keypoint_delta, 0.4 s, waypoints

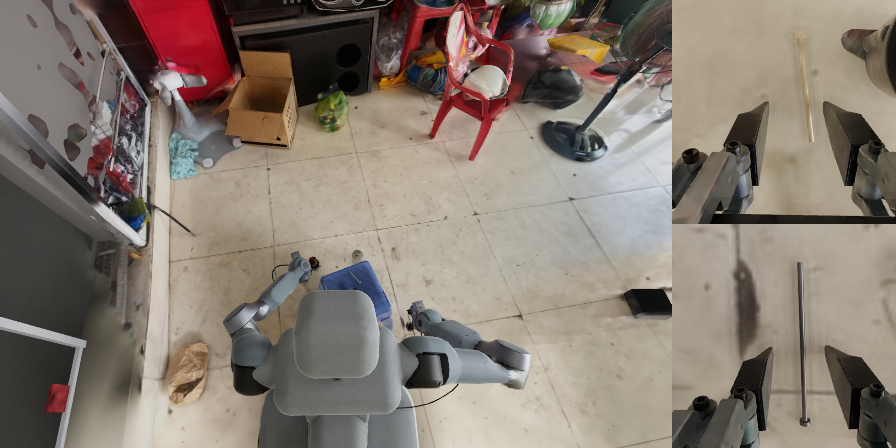R 343 1626 352, -3 99 14, 98 0 22, 36. L -186 1626 611, -5 97 25, 94 -4 34, 35. Camera 1639, -1 87 49, 100 1 0

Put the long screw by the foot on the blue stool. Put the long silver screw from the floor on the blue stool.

R500501502504499501496499499 L499501501494500499503499502
